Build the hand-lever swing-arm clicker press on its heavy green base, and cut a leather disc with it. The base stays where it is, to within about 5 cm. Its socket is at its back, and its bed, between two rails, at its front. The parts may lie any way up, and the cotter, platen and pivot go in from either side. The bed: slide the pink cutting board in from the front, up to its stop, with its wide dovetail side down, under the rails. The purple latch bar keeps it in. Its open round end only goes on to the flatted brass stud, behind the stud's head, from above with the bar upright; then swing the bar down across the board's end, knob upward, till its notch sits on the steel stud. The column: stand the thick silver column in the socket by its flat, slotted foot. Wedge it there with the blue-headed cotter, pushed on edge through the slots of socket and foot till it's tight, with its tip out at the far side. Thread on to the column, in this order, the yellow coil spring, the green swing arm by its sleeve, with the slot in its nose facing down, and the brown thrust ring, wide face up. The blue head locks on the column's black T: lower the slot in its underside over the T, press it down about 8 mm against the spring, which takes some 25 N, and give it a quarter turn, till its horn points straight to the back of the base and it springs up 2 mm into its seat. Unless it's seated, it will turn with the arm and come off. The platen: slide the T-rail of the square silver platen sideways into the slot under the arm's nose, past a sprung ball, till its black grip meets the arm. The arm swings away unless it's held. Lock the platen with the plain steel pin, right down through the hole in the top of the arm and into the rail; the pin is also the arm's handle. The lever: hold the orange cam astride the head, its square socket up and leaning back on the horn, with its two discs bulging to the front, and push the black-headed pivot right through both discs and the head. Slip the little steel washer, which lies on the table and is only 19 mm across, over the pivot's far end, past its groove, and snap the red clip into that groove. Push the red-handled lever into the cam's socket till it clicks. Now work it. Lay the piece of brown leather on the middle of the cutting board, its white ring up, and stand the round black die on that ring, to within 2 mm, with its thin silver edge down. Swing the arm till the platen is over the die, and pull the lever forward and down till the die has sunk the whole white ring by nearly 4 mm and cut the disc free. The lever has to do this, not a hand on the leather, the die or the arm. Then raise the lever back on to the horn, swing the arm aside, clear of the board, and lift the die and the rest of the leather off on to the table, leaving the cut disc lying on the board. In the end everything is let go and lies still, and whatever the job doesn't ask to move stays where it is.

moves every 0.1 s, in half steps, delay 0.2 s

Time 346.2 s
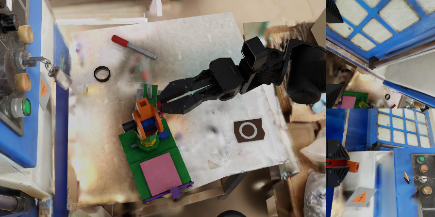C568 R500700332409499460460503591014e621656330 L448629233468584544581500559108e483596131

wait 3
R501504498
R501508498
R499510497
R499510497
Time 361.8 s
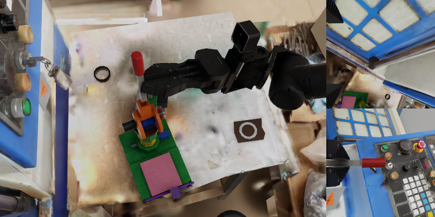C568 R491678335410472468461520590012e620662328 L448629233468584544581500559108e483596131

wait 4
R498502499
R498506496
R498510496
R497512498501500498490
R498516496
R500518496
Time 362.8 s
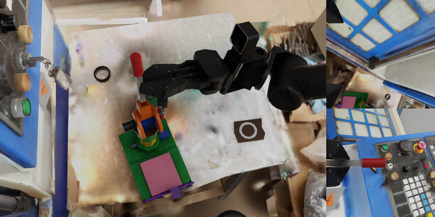C568 R490679334410472467461520590012e620663328 L448629233468584544581500559108e483596131

R502518497
R502520497
R503522495
R504522493
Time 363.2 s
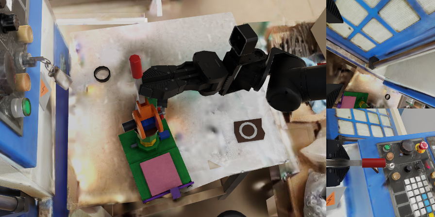C568 R490680334410472467462519590012e619665328 L448629233468584544581500559108e483596131

R503518495
R501514494
R500510496
R502510497
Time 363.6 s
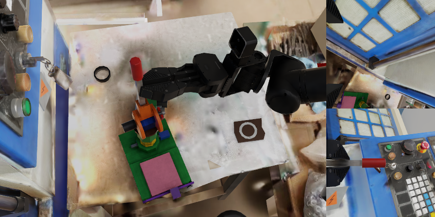C568 R490682334410472467462519590012e619666328 L448629233468584544581500559108e483596131

R502510497
R502510497
R502510497
R502510497
R502508497
R501506498
hold
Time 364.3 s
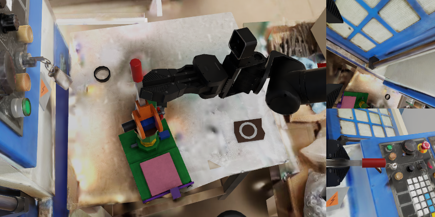C568 R490683333410473467461520590012e619666328 L448629233468584544581500559108e483596131

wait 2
R501510498
R502518497
R502516497
R501512498
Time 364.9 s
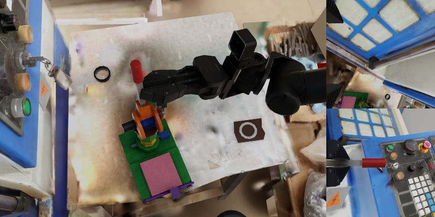C568 R490685333410473467461520590012e619667328 L448629233468584544581500559108e483596131

R501512498
R500512496
R500514496
R502518497
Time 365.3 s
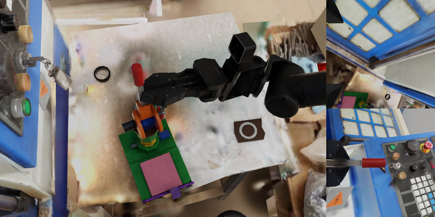C568 R490686333410472467461519590012e618669327 L448629233468584544581500559108e483596131

R502516497
R501512498
R501508498
R501506498
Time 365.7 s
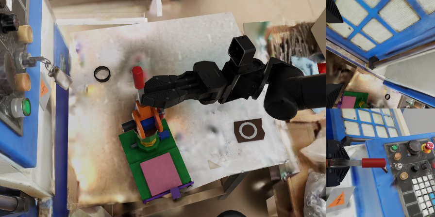C568 R490688332410472467461519590012e618670327 L448629233468584544581500559108e483596131

R500506500
R501506498
R501506498
R500506500
R501506498
R501506498
R500506500
R501506498
R501506498
R500506500
R501508498
R501510498
R500504500
R500498500
R499500506492500495490
R495502511485500493490
R496500507492500495490
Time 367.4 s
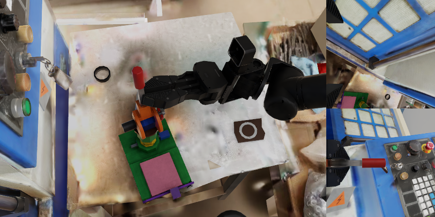C568 R490688333409473468462522590012e618669327 L448629233468584544581500559108e483596131

hold
R500498500500500500517
R500498500500500500517
R500498500500500500514
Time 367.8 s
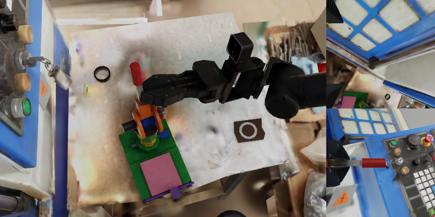C568 R490689334409473469462527589013e619668327 L448629233468584544581500559108e483596131

R500498500500500500506
hold
hold
hold
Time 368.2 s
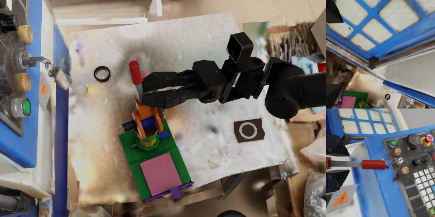C568 R490689334409474469462527589027e619668327 L448629233468584544581500559108e483596131

hold
R502500501
R503502502
R529510511
R556516521
R553522521
R547534511497512486500
R549542505492522476500
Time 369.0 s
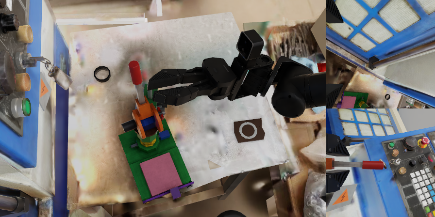C568 R498690337409473469462526589027e622663327 L448629233468584544581500559108e483596131

R549548493489524472509
R546548491489524472509
R545546488489524472512
R544544490489524472508
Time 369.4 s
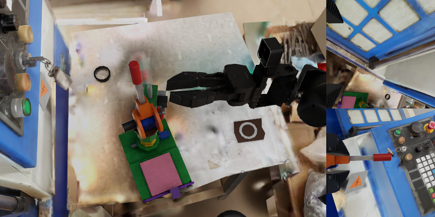C568 R507698338401489488485536592034e626652326 L448629233468584544581500559108e483596131

R542544489488524474510
R543542492488524474507
R544542490489524472510
R543542492489524472508
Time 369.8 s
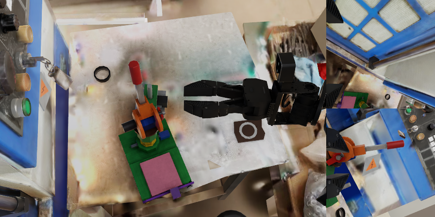C568 R515707338401508507510544589045e627641326 L448629233468584544581500559108e483596131

R543542492488524474511
R543540492488524474508
R543540492488524474510e487474506
R540540492489526472507e486480508
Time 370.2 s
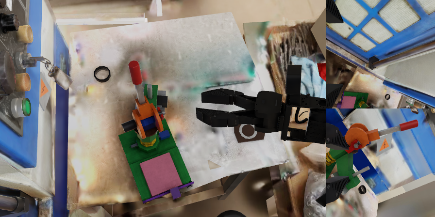C568 R524715338407528524535546582056e626633326 L448629233468584544581500559108e483596131

R538536493491524473510
R534532491492522476507
R538536493490524475510
R540538492488526474507
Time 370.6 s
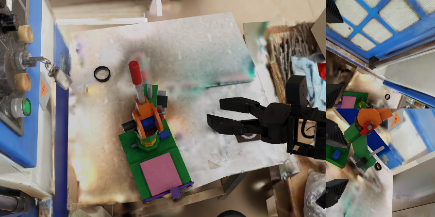C568 R533724337421548538559541569066e624630327 L448629233468584544581500559108e483596131

R542538493490526475510
R538536493490524475508
R535534493489524476511
R528528496492524479508
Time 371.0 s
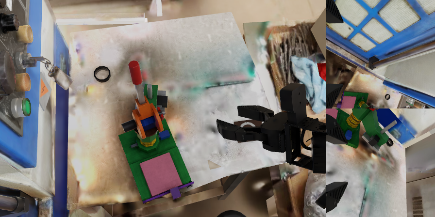C568 R543733336442567547579531553077e624631327 L448629233468584544581500559108e483596131

R530530497492524479510
R527530498490524478507
R524528499492522479510
R514520500495518485508
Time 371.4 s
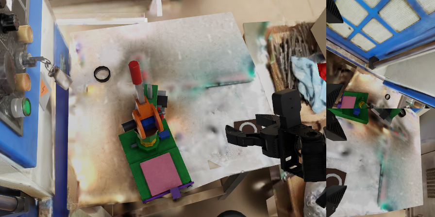C568 R553741335467579551592517534088e625636327 L448629233468584544581500559108e483596131

R512516500496516488505
R502508504499508494500
R499506506499506497506
R508508505499508494506
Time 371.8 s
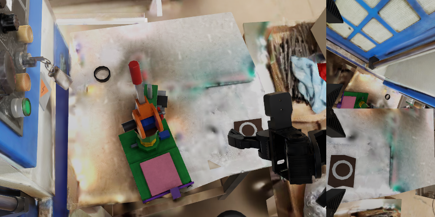C568 R556745334480584551597509524095e626642327 L448629233468584544581500559108e483596131

R506508506499508494505
R504506505499508494500
R501506506499506494500
R503506507500506496500
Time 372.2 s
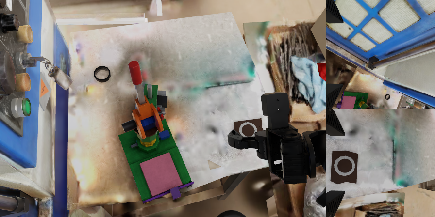C568 R559748334488586550598504518101e627645326 L448629233468584544581500559108e483596131

R503506507500506496500
R500504504
R496498507
R496498507
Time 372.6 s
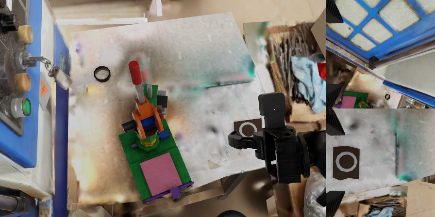C568 R561749334493587549599500515101e627648326 L448629233468584544581500559108e483596131

R496498507
R496498507
R496496507
R496496507
R497498505
R498498503
R498498503
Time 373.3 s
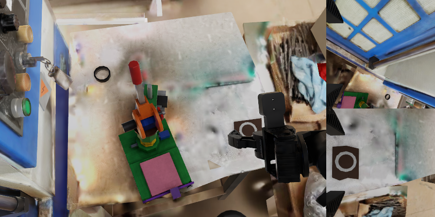C568 R560749335493587549599500514101e627648326 L448629233468584544581500559108e483596131

R498498503
R496498502
R496498502
R498498503
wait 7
R496516510500502500491
R497530517500502500491
R495530516500502500492
R497524512
R496520510
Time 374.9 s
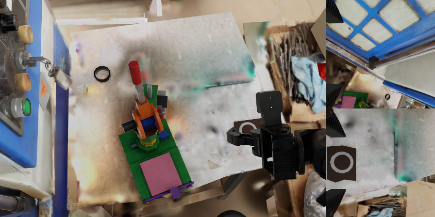C568 R560753337493587550599500513093e627651326 L448629233468584544581500559108e483596131

R500516507
R499508502
R499508502
R500512504
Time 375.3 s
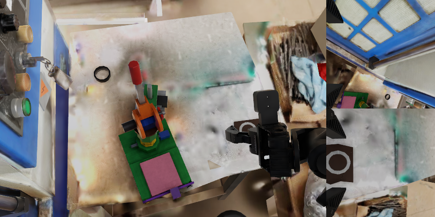C568 R559756339493586550599500513092e627654326 L448629233468584544581500559108e483596131

R499514506
R500510504
R499508502
R499506502
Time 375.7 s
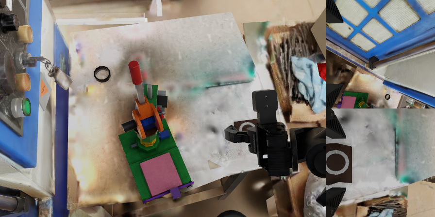C568 R559758340493586550599500513092e627655325 L448629233468584544581500559108e483596131

R498504499
hold
hold
hold
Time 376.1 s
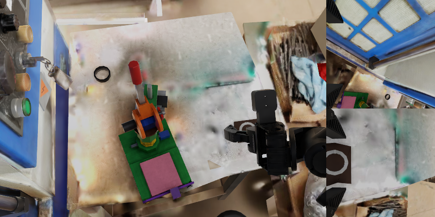C568 R559759340493587550599500513092e627655325 L448629233468584544581500559108e483596131

hold
R500502500500500500460
R502500501500500500460
R500500500500500500460
R501502498498500499460
R501502498498500499460
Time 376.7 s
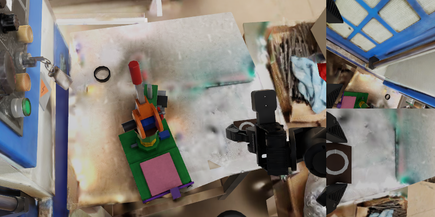C568 R559759340493586550599500513079e627655325 L448629233468584544581500559108e483596131

R501500498500500500460
hold
hold
R502502497
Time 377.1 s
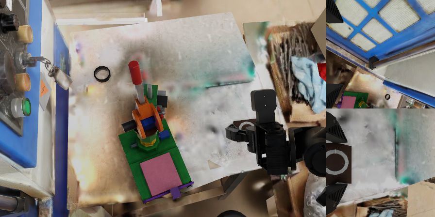C568 R559759341493586550599500513079e627655325 L448629233468584544581500559108e483596131

R502502497
hold
R504502498
R504502498
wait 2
R499468497500498500490
R496434495500496500490
R469440485500482500490
R441458477502468501490
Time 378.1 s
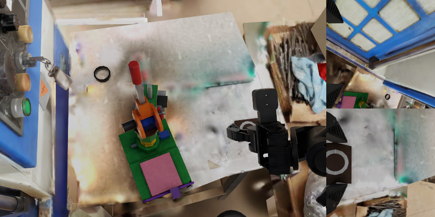C568 R559753340493587549599500514079e626652326 L448629233468584544581500559108e483596131

R452476482502476501490
R450478483501476503490
R439478473499468502490
R452480482501478503490
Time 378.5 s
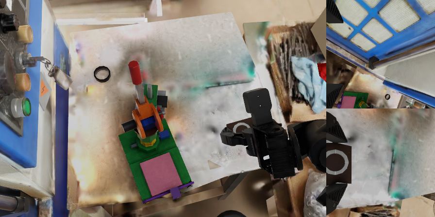C568 R550748335484587547594499533079e626647327 L448629233468584544581500559108e483596131

R450478483502476504490
R439478473502468501490
R451480481501476503490
R450480483501476503490
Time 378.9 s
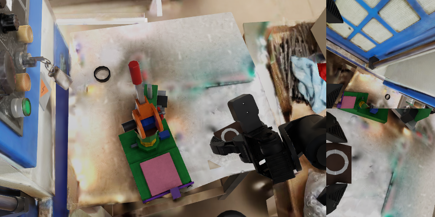C568 R540745330475587543585499552079e625648327 L448629233468584544581500559108e483596131

R440480474502466501490
R451480484500478504490
R451482484501478503490
R440484472502466501490
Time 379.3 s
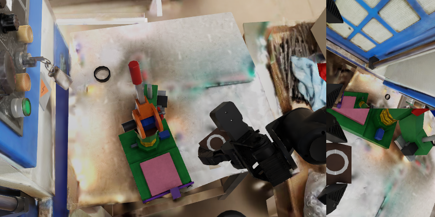C568 R531742325467587537575500566079e624652328 L448629233468584544581500559108e483596131

R428484472501462506490
R430486475501462503490
R432490476502462501490
R428490479501462506490
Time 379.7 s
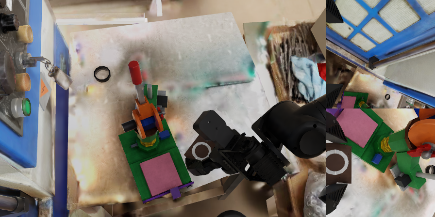C568 R520741318460587527554499584079e621659328 L448629233468584544581500559108e483596131

R432494476500462504490
R436496479502462504490e456568498
R457494490502478504490e472548496
R465500492501488503490
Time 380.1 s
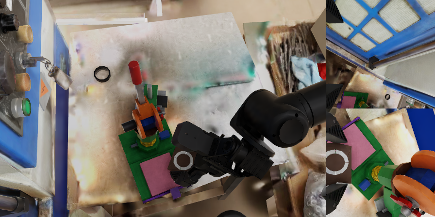C568 R508741312452587514527499596079e615669329 L448629233468584544581500559108e483596131

R465510488500484500490
R463512484500482500490
R477508488500488500490
R485510490
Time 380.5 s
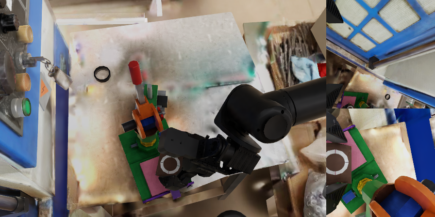C568 R501742310451586509517499599079e609677328 L448629233468584544581500559108e483596131

R490516494
R491518492
R493516493
R495514492
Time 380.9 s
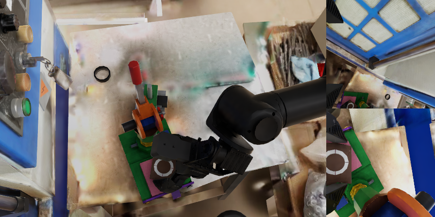C568 R498744309450586509516499599079e606681328 L448629233468584544581500559108e483596131

R495512492
R495514492
R495512492
R499508494
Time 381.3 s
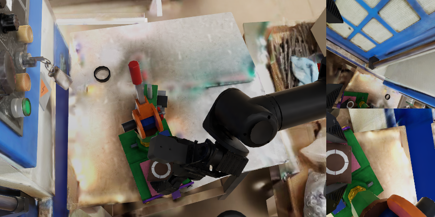C568 R496746308450586509516499599079e604683327 L448629233468584544581500559108e483596131

R502504497
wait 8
R499506497
R500512496498498499490
R501514494
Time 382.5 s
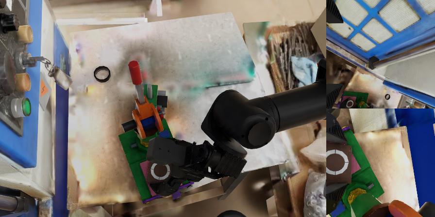C568 R496748308450586508515499599079e604683327 L448629233468584544581500559108e483596131

R501512498
R499512497
R498512499
R498508499
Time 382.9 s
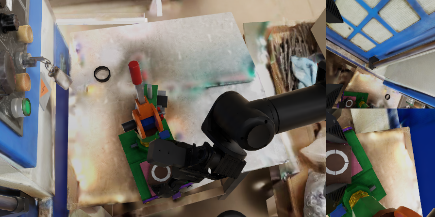C568 R497750307451587507514500599079e604684327 L448629233468584544581500559108e483596131

hold
hold
hold
hold
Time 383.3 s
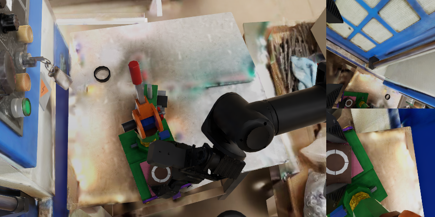C568 R497751307451587507514500599079e604684326 L448629233468584544581500559108e483596131

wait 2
R500500500500500500516
R500500500500500500516
R500500500500500500514
R500500500500500500507
hold
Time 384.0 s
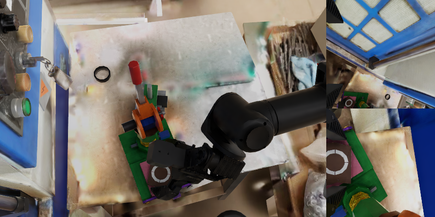C568 R497751307451587507514500599092e604684326 L448629233468584544581500559108e483596131

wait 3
R502498501
R502496501
R510460499
R518426497
R519422522502504504500
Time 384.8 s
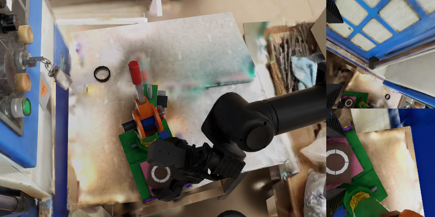C568 R498750305452588506514501599094e605682327 L448629233468584544581500559108e483596131

R525440535500510504500
R533462553497520498500
R536478563496526491500
R524486555498522492500
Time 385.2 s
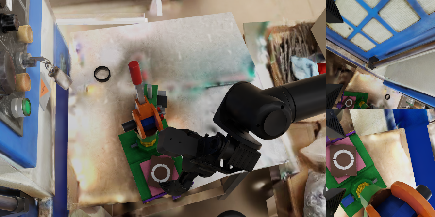C568 R504738310452588507521504598094e610674330 L448629233468584544581500559108e483596131

R520490558500518493500
R526494568504518490500
R529496575504518490500e511484502
R525494573506512494487
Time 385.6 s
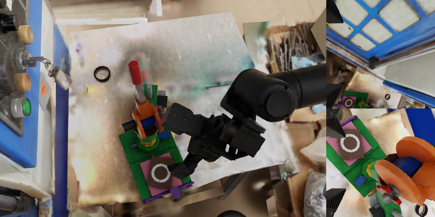C568 R511738321461591512536503593094e613668331 L448629233468584544581500559108e483596131

R525494577509506496487
R520494562508504498489
R518492566511502497482
R518492570513498499486
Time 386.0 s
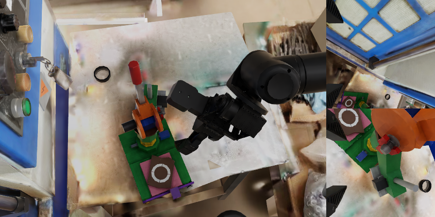C568 R516738334465592518541498591082e616663331 L448629233468584544581500559108e483596131

R513490565514498500490
R512490567515498498500
R510492570515494495500
R508488581518494495500e492510502
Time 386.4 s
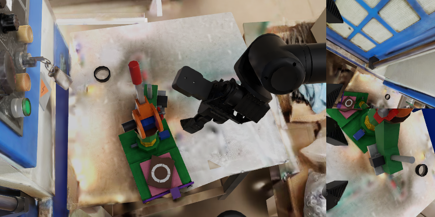C568 R519738346466591525538489592069e617660331 L448629233468584544581500559108e483596131

R499488551511498497500
R490490546
R487492563500502504500
R485486580500504507500e488506504
